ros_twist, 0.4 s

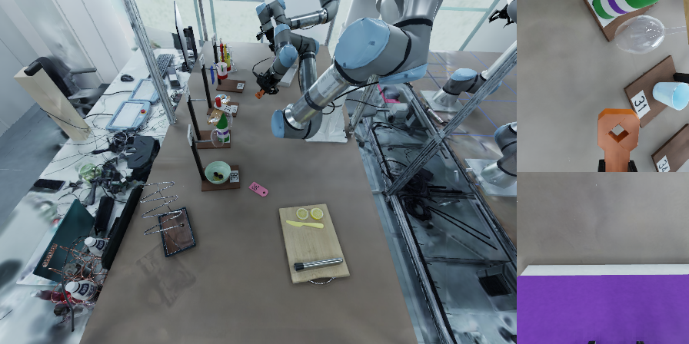R 310 -641 175, -43 13 -89, -29 -96 0, 37. L 401 16 274, 33 -40 -85, 74 -44 50, 22. Camera 403 1107 996, 1 -59 -80, -100 -4 2

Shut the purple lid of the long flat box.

right_twist: {linear: {x: -0.046, y: 0.014, z: -0.003}, angular: {x: -0.10, y: -0.34, z: 0.00}}
right_gripper: {position: 0.000}
left_twist: {linear: {x: 0.000, y: 0.000, z: 0.000}, angular: {x: 0.00, y: 0.00, z: 0.00}}
left_gripper: {position: 0.000}
